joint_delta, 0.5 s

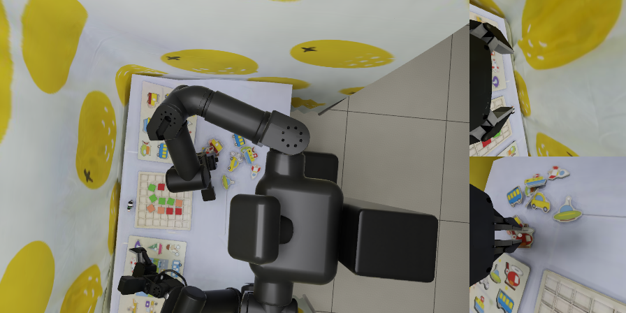R joints -95 -19 132 -122 -79 70 -5, 233 -183 44, -5 -30 -95, 96 24 -13, 21. L joints -2 14 5 -142 28 83 9, 463 215 222, 81 -14 -57, -17 -99 1, 107. Camera 129 -119 1473, 0 -5 -100, -100 -10 0

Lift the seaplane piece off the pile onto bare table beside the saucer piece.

R520505511516512491494479
